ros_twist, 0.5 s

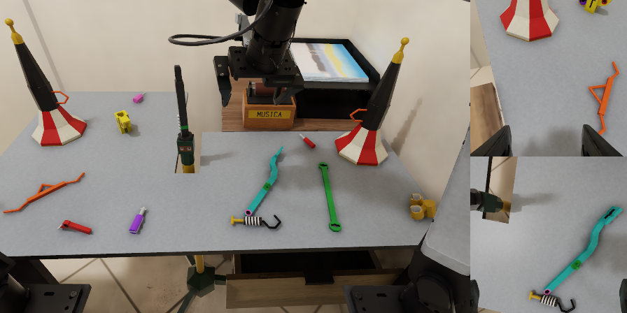R 297 -53 202, 28 15 -95, 22 -97 -8, 98. L 194 514 112, 77 -33 -54, -32 -94 11, 49. Camera -166 -14 465, 75 -2 -66, -1 -100 3

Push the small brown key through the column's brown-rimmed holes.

right_twist: {linear: {x: 0.000, y: 0.000, z: 0.000}, angular: {x: 0.00, y: 0.00, z: 0.00}}
right_gripper: {position: 0.098}
left_twist: {linear: {x: -0.056, y: 0.094, z: 0.000}, angular: {x: 0.01, y: 0.03, z: 0.19}}
left_gripper: {position: 0.050}
